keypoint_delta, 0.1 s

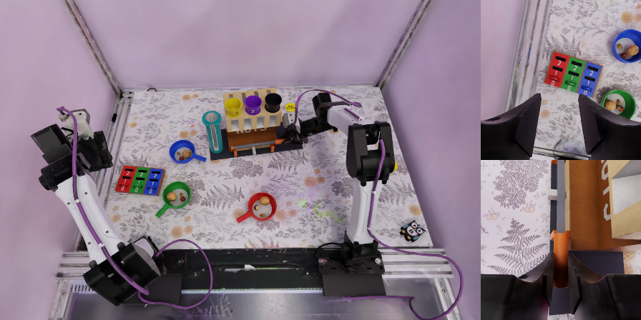R 142 891 605, -86 50 -1, -14 -22 97, 17. L -420 706 427, -14 65 75, 98 0 19, 46. Camera 967, -2 86 50, 100 2 0

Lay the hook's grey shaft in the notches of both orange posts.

R500512506498498515502506482 L500500500505500501496500499
